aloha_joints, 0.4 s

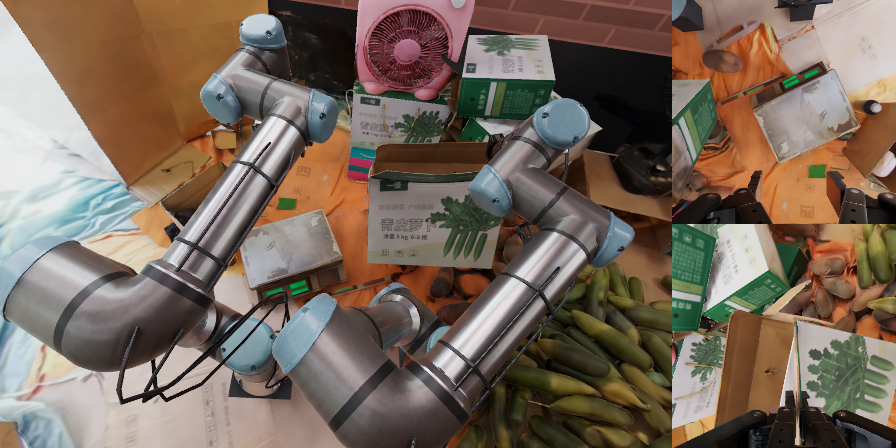R joints 45 -126 115 -102 -73 -141, 381 -308 582, 47 -6 -88, -87 -18 -45, 5. L joints 65 -103 95 -86 -91 -21, 427 168 570, 7 -6 -100, 7 100 -5, 61. Camera -195 43 1211, 54 0 -84, 4 -100 2
[1.141, -1.806, 1.654, -1.509, -1.594, -0.365, 0.69, 0.781, -2.197, 2.000, -1.779, -1.277, -2.460, 0.06]

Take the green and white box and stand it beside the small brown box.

[1.096, -1.504, 1.403, -1.306, -1.744, -0.363, 0.69, 1.230, -2.201, 2.031, -1.922, -1.456, -2.054, 0.00]
